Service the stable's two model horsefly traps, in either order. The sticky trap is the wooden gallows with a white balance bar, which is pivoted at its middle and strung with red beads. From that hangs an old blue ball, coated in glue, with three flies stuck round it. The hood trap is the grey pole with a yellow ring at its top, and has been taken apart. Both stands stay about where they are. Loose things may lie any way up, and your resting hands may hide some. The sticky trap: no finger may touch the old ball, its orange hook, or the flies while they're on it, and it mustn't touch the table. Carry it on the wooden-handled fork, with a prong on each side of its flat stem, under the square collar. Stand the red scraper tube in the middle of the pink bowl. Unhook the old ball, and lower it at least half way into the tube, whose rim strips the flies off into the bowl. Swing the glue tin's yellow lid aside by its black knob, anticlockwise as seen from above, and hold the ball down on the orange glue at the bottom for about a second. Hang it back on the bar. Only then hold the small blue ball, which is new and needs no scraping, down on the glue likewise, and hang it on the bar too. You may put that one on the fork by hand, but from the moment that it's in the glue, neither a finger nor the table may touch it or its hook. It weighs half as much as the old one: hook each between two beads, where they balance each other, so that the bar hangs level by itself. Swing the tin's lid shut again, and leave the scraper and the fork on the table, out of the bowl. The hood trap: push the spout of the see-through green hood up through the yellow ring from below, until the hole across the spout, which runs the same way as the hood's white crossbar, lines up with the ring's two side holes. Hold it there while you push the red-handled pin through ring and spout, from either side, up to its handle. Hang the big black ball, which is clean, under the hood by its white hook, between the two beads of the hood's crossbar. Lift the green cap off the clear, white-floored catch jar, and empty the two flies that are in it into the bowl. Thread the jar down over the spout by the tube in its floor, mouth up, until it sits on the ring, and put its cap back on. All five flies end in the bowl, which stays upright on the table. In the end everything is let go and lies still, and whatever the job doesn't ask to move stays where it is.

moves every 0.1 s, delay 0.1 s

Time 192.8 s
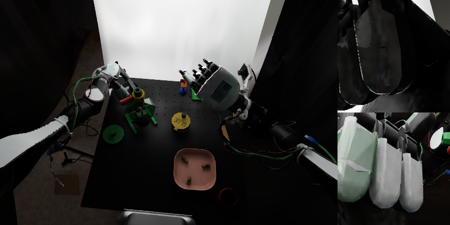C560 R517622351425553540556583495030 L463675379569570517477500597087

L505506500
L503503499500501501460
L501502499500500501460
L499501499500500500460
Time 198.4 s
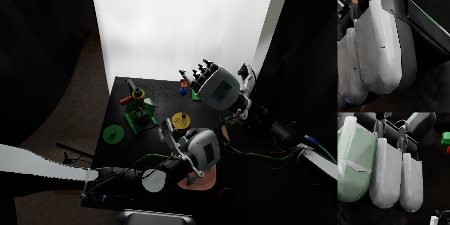C560 R517622351425553540556583495030 L518660314494594532592493538070

L507498490518501506490
L507499490517501505490
L507499490517501505490
L507500490518500506490
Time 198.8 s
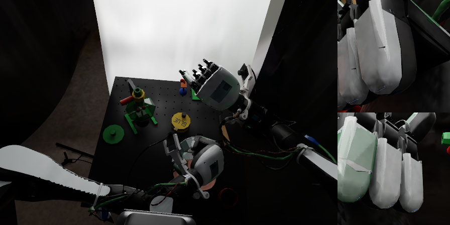C560 R517622351425553540556583495030 L519659312486582556593492535070

L507502490518500506490
L507504489517500506490
L507504489517500506490
L507504490517500506490
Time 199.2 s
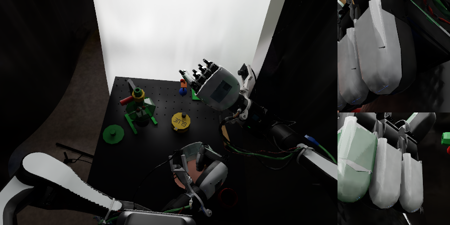C560 R517622351425553540556583495030 L520659309479562576594492532070

L506505491518500506490
L506505491518500506490
L505505492518500506490
L505504492518500506490
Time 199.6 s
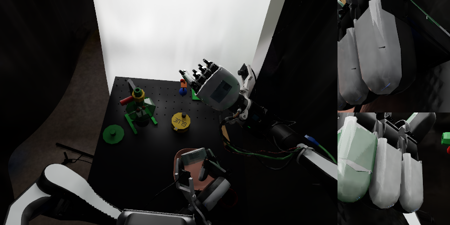C560 R517622351425553540556583495030 L521660305475535590595493529070

L505503493518500506490
L504503496511500503490
L502502499503499501490
L502498501
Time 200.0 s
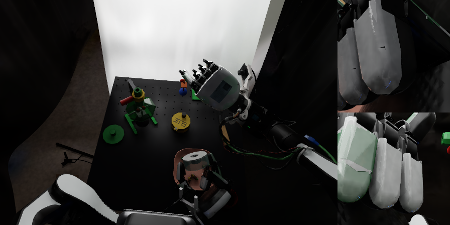C560 R517622351425553540556583495030 L522662303473520594596495528070

L502496501
L502495501
L501495502
L501496502
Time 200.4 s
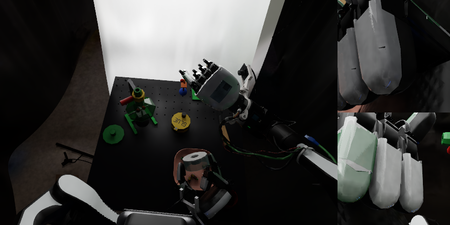C560 R517622351425553540556583495030 L522662303473520594596494528070

L501498501
hold
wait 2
L495493507495501498490
L490486514489501495490
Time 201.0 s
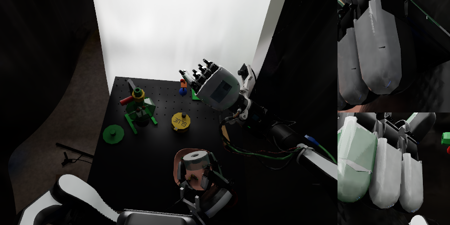C560 R517622351425553540556583495030 L522661304473521594596494528070

L484477519485500493490
L480473522484499493490
L478471522484499493490
L478471522484499493490
